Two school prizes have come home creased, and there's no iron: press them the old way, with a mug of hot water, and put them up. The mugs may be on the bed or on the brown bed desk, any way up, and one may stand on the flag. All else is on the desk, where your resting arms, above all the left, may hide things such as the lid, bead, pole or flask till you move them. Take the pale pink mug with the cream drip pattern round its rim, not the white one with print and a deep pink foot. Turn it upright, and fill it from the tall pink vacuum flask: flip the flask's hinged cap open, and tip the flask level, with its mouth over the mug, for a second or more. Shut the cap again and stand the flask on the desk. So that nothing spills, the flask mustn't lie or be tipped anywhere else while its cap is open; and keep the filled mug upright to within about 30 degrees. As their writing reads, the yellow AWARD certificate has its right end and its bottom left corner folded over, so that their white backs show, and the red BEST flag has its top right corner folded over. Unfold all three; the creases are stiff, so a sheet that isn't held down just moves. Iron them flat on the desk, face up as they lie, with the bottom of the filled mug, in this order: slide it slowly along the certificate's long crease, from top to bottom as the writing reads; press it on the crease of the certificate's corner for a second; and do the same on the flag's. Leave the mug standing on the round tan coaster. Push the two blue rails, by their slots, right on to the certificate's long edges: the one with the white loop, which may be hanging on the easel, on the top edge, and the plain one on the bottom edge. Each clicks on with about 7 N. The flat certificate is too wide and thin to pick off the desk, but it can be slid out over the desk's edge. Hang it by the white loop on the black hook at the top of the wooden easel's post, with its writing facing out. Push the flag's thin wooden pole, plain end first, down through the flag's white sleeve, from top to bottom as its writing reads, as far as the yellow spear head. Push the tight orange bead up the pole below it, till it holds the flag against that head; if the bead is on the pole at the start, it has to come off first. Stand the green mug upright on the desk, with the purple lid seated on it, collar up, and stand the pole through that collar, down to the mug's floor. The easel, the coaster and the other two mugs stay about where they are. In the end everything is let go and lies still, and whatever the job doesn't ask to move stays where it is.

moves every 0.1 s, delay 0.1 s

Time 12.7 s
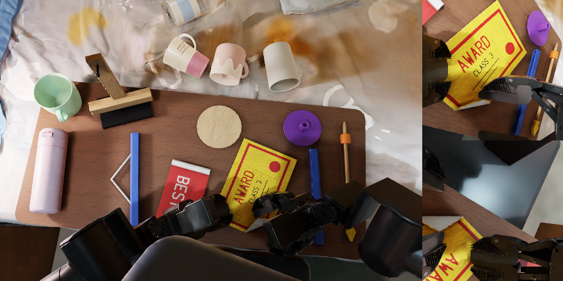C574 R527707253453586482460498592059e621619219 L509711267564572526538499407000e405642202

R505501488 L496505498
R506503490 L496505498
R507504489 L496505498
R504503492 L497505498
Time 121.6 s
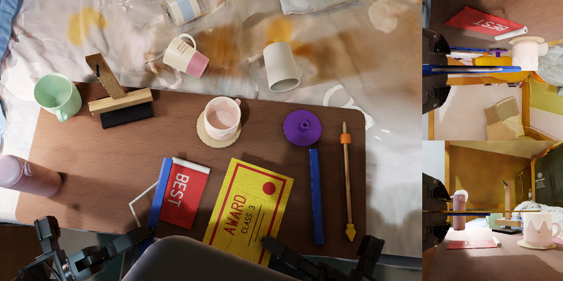C574 R526687250416500554501600501003e623616193 L471689255589500546500400500012e393621180

L533496514500506499490
L530497511500505499490
L526497508500505499490
L520498506500504500490
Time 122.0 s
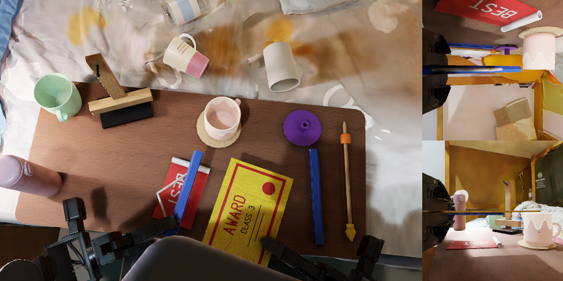C574 R526687250416500554501600501003e623616193 L483688259592500539499400501012e395627185

L516498502
L514499499
L512500497
L509500498
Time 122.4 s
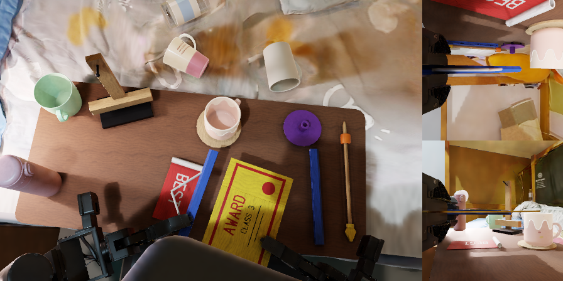C574 R526687250416500554501600501003e623616193 L490688260593500536499400501012e397630187

L508500498
L508500498
L508501498
L507501498
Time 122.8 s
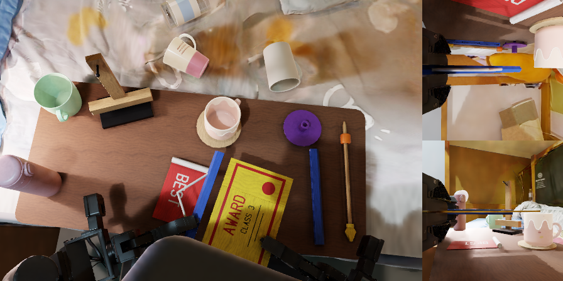C574 R526687250416500554501600501003e623616193 L493687259593499536499400500012e398631186

L504500499
hold
hold
hold
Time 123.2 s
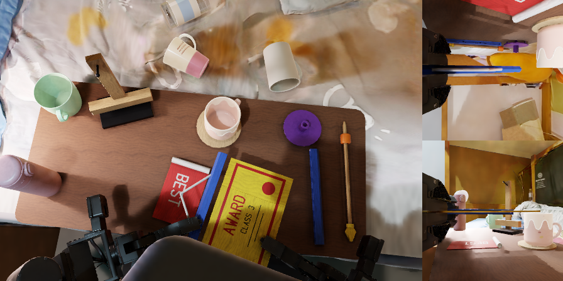C574 R526687250416500554501600501003e623616193 L494687258593499536499400500012e399631185

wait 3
L506500500500501499490
L511500501
L511501500
L510501497
L509501497
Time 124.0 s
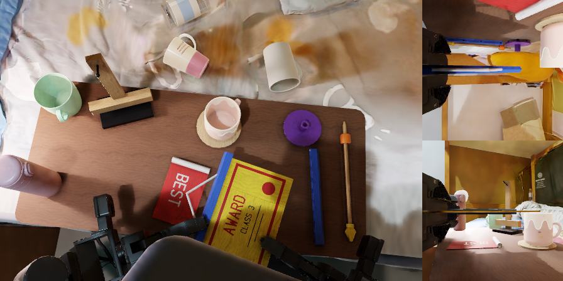C574 R526687250416500554501600500003e623616193 L498687258594499535498400500012e401633186

L509500497500501500490
L508499496
L509499496
L509499495
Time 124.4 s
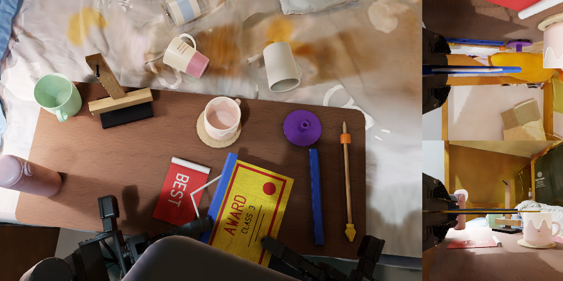C574 R527688250416501554501600500003e623616193 L500688258594499535499400500012e402634185

L508499496500502499490
L507499496
R498498500 L506498495
R498498499 L506498494
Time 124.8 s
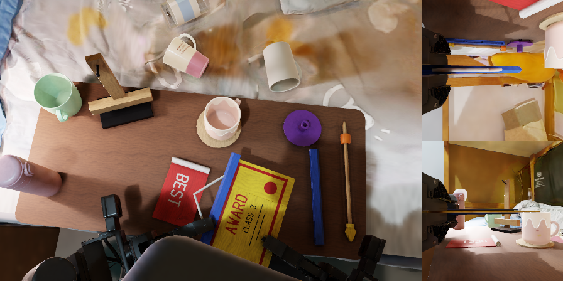C574 R527688251416501554501600500003e623616193 L501688258594499535499400500012e403634185

R498498499 L505498495
R497498499 L505498495
R497498499 L505498494
R497498499 L505498494
R497498499 L505498494
R497498499 L505498495
R497498499 L505498495
R497498499500500501533 L505498494
R497498499500500501533 L505498494
R499499499500500501526 L503499497
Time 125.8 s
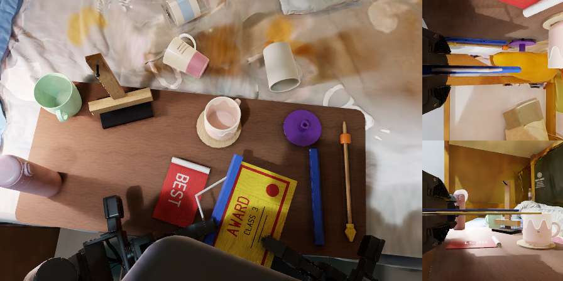C574 R526687250416500554501600501016e623616193 L503688257594499534498400500013e403634185

R501500500500500500511
hold
hold
hold
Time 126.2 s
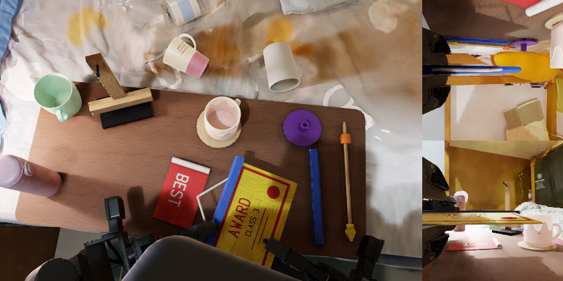C574 R526687250416500554500600501034e623616193 L503688256594498534498400500012e403634185

hold
R514501495
R528502490
R535504487
R529506498501501492500 L491500499500497499490
R523508508502502485500 L483499498499494497490
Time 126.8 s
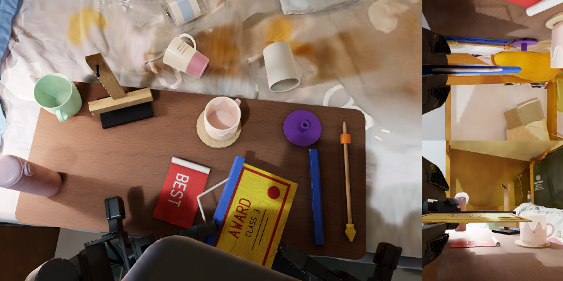C574 R536687247416501554502600501034e626611193 L503687256594498534497400500013e403634185

R515505516503503483500 L479501497498493497490
R509504518503503483500 L479501498499493497490
R507503519503502484500 L478501498499493497490
R508503519504502484500 L479501498499493497490
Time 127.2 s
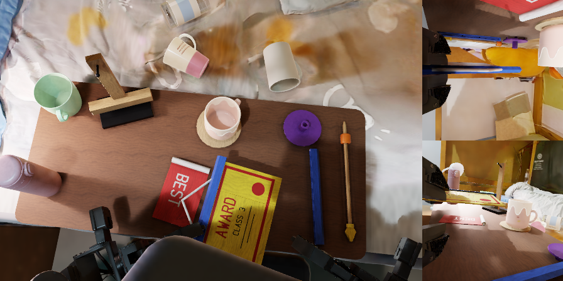C574 R543691252421521557527596502034e629603195 L495687255590493542492400501013e402631181

R508503519504503483500 L479501497499492497490
R508503519503503483500 L479501497498492497490
R508502519503503484505 L487502498499496499490
R508502520504503484500 L495502500
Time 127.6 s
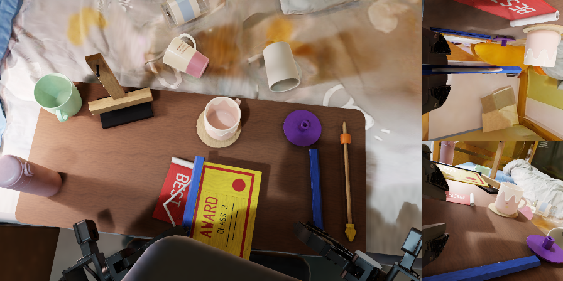C574 R547693259431539561551586504035e631598196 L488687254586490551487401502013e402628177

R508502521504503483500 L498500502
R509503521504503483500 L498500502
R508502521504502484500 L498500502
R508503521503502484500
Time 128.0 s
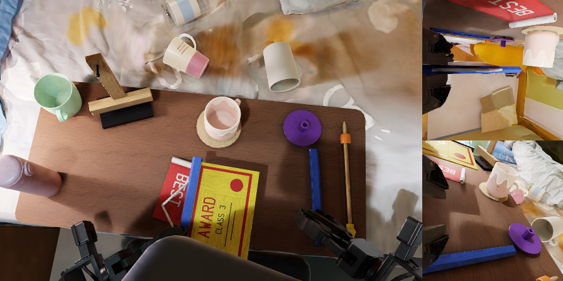C574 R551696267446553565572569504039e631597197 L487687254585490551487401502013e402628177

R507502521504503484500
R507502521504503484500
R507503520503502484500
R507502521504502483500
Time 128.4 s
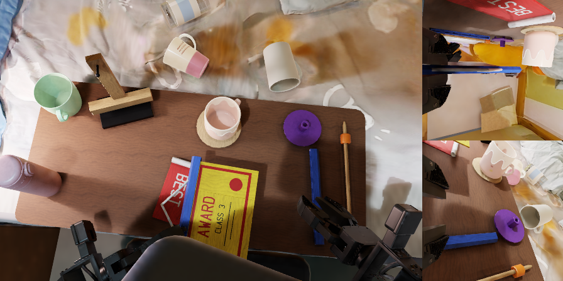C574 R555698274463563569588548503039e630600198 L487687255585490551488401502013e402628177

R507502522504503483500
R506503521503503484500
R506502520503502486505
R505501517503502488505e492519497
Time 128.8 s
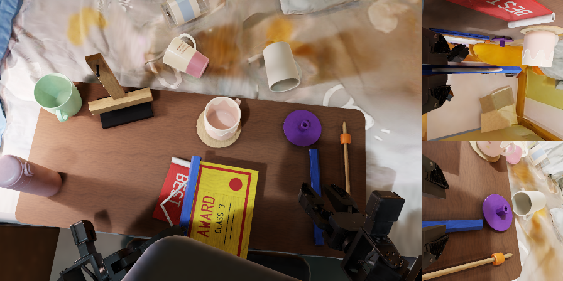C574 R559700281482568572597524501039e628607198 L487687255585490551488401502013e402628177

R505501514503502490500e492517497
R503501508502501495500
R503502506501500495500
R504502507501501494500
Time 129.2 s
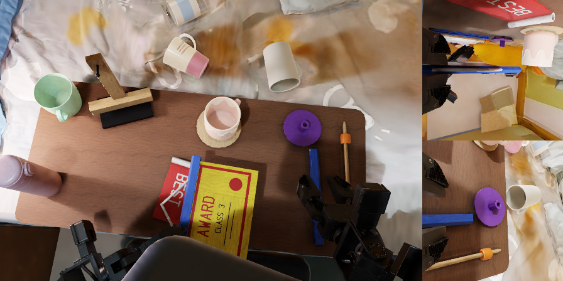C574 R560700286492567574599512500043e626612198 L487687255585490551488401502013e402628177

R503502508501501494500
R503502508501501494500
R503502508501501494500
R503502507501501495500
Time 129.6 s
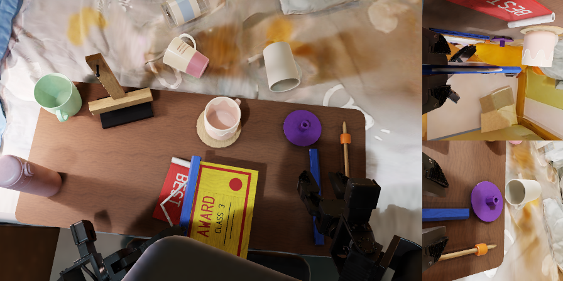C574 R561701288499567574600503498043e624616199 L487687255585490551488401502013e402628177

R502501504
hold
hold
hold
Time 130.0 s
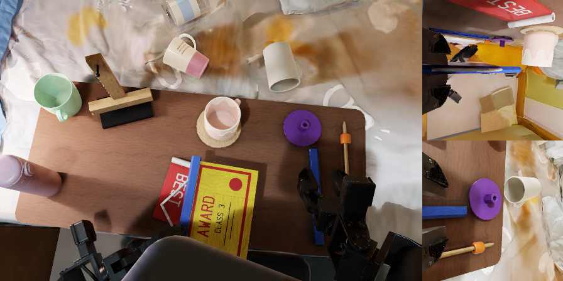C574 R562701289502566575600500498043e623617200 L487687255585490551488401502013e402628177

R501511501
R501521501500498500500
R501523500
R502520500
R500511500500501500460
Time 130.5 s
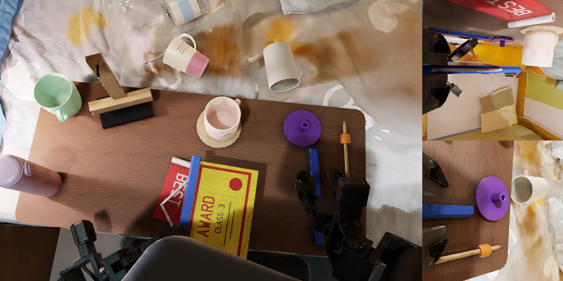C574 R562708290501566575600500500043e621620199 L487687255585490551488401502013e402628177

R501504500500501500460
R500500500500500500466
R500500500500500500482
R500500500500500500481
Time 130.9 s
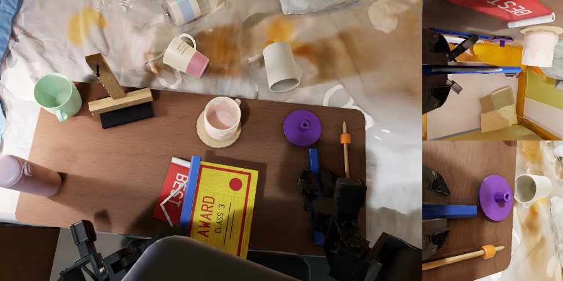C574 R562710290501566575600500499020e620622199 L487687255585490551488401502013e402628177

R500500500500500500481
R497497486500501500490
R493495472500502500490
R489498462499502501490
R489500461499503501490
R493501474
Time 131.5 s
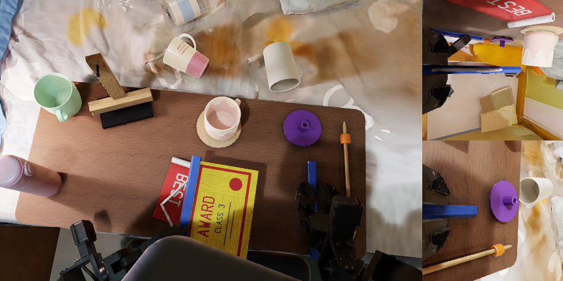C574 R560709282503566575600499496020e620622196 L487687255585490551488401502013e402628177

R491502474499502501490
R491499471
R491502474
R494504477499502501490e494503484
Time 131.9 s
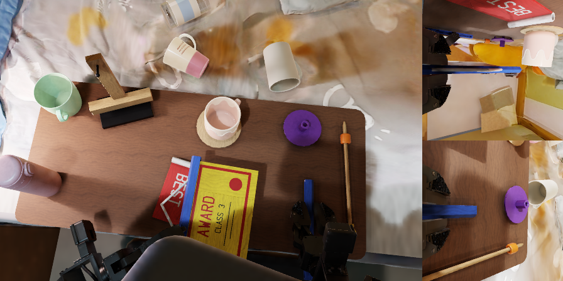C574 R556709269506566575600499494020e619622190 L487687255585490551488401502013e402628177

R494504476500503501490e491506481
R496506481499502501519
R500502494500501500519
R501500500500501500517
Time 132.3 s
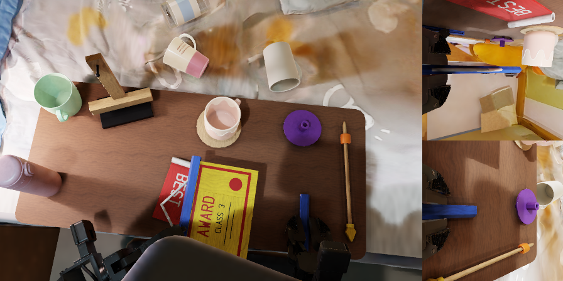C574 R554710262507566575600500491026e616623185 L487687255585490551488401502013e402628177

R500500499500500500508
hold
hold
hold
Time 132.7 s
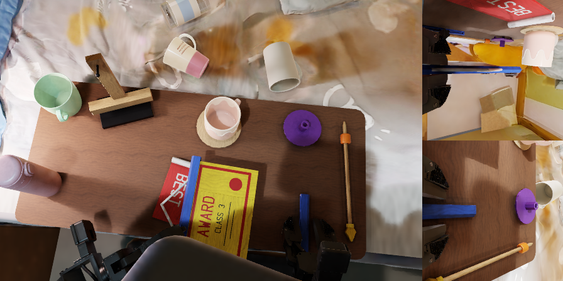C574 R554710262507566575600500491038e617622185 L487687255585490551488401502013e402628177

hold
R501480490500500502500
R503459480500500504500
R501466477499499512500
R500483478498498518500
R505495480498498518500
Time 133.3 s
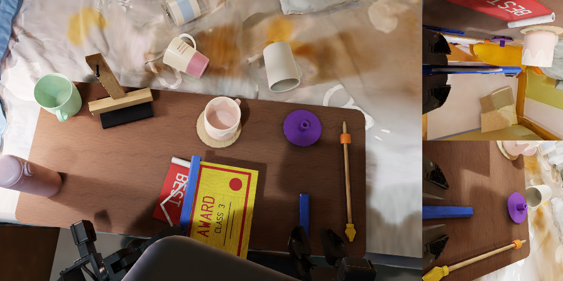C574 R554698255498566575599512492038e623612186 L487687255585490551488401502013e402628177

R506499482498498518500
R507501482498498518500
R507501482499498518500
R507501482499498518500
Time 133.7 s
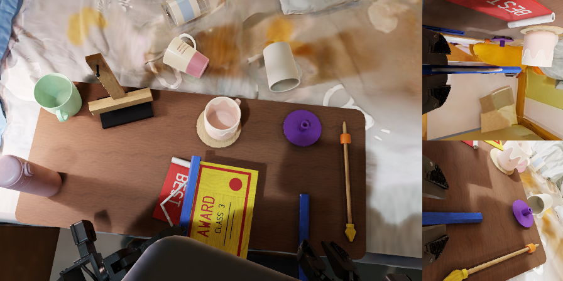C574 R555697249476563574591540495038e628602188 L487687255585490551488401502013e402628177

R507501482499498517500
R507500483499498517500
R506500483498498518500
R506500483499498518500
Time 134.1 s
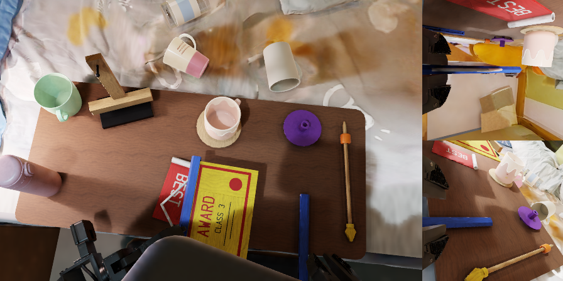C574 R557697242458553573577564497038e629599188 L487687255585490551488401502013e402628177

R506499484499498517500
R506500484499498517500
R505500484499497518500
R505501484499497518500
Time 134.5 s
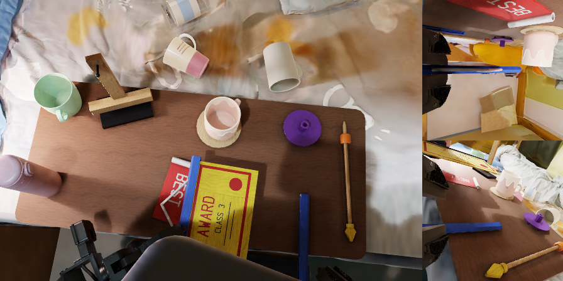C574 R559696235442540572556583499038e629598188 L487687255585490551488401502012e402628177

R505500487499498518500
R504504489499498518500
R504507490500498518500
R503516495500498517500
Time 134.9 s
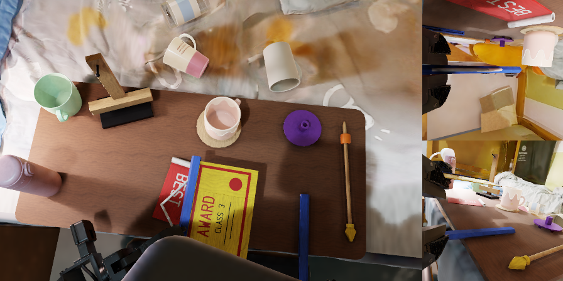C574 R560696229431522569530595500038e627603186 L487687255585490551488401502013e402628177

R502523499499498514500
R503519503500499509500e485526490
R503515504500500506500e487521492
R503513503500501505500
